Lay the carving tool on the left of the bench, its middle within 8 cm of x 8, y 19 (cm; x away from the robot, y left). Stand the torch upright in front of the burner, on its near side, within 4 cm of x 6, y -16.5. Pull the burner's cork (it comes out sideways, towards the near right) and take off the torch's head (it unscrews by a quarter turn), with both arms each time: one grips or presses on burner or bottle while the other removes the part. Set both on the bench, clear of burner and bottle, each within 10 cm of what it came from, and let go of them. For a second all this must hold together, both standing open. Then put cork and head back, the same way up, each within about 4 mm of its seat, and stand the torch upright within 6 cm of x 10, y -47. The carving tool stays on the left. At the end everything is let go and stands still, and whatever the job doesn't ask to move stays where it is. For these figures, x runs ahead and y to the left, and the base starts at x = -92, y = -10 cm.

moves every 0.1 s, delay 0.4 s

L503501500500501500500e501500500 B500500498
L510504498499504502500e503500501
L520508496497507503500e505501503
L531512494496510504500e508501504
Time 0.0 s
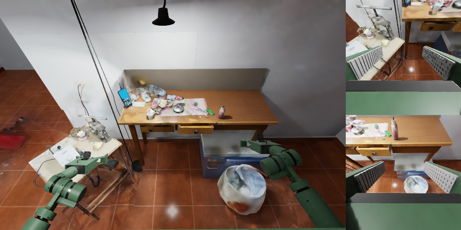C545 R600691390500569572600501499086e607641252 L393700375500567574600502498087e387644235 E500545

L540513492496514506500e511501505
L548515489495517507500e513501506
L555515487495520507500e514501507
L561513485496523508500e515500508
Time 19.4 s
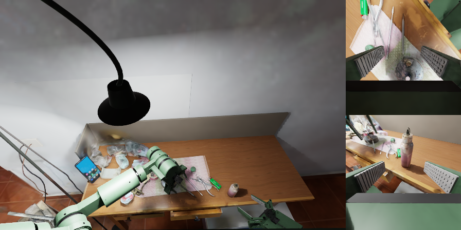C544 R580709320451550571582500557086e635622196 L509715340530595506440524423078e434623277 E500545

R496504510 L501500499500500500487
R495503510501500500495 L500501499500500500487
R494503511501500500495 L500501500500500500487e494498508
R495503510 L500501500500500500487e494497509
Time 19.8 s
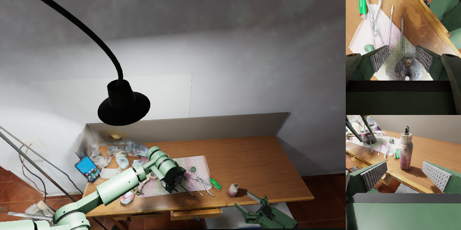C544 R579710324451550572583500556078e634624199 L509715340530595507440524423055e432623278 E500545

R495503509 L499502501500500500487
R494503510 L501503500499500500489
R493502511500500501494 L503506500500500500492
R493502511500500501494 L503508501
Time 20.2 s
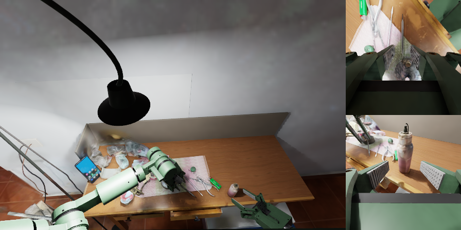C544 R577712328451550572583499556072e633627203 L509715340530595507440524423033e431622279 E500545

R493502510500500500489 L502509499
R493502510500500500495 L503508500
R496501506 L502506501e498493510
L501504501e496494510
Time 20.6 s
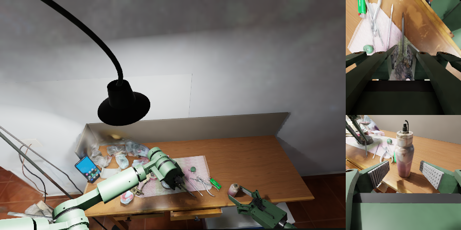C544 R574713332451549572583500556066e632629207 L509718340530595507441524423021e432621280 E500545

R500500500500500500494 L499503501500500501494
R500500500500500500494 L499501500500500500494
R500500500500500500487 L499500500500500500489
R500500500500500500487 L499501500499500500492
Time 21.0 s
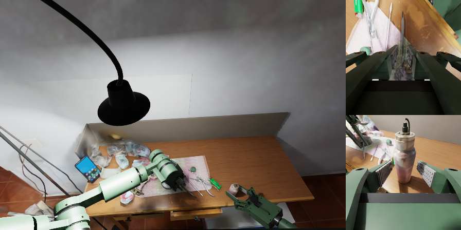C544 R572713334451549572583500556060e631631209 L511720340530595507440524423021e432620282 E500545

R500500500500500500487 L500501501500500500493
R500500500500500500487 L499501501500500500495
R500500500500500500487
R500500500500500500494
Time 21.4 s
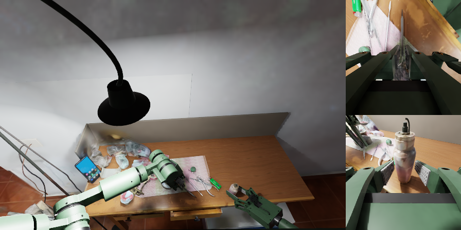C544 R572714334451549572583500556042e631631209 L510720340530595506440523423006e432620282 E500545

R500500500500500500487 L500500500500500500504
R500500500500500500494
R500500500500500500494
R500494500500500500494 L500496500
